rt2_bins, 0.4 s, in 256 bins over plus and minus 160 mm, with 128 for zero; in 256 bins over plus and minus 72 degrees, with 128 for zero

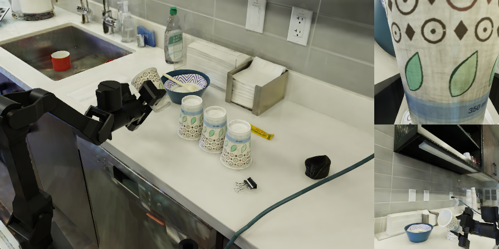R 452 113 111, 98 17 -8, 16 -55 82, 68. Camera -76 -648 659, 53 63 -57, 76 -64 0

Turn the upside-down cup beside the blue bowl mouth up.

0 97 119 98 197 141 133 53
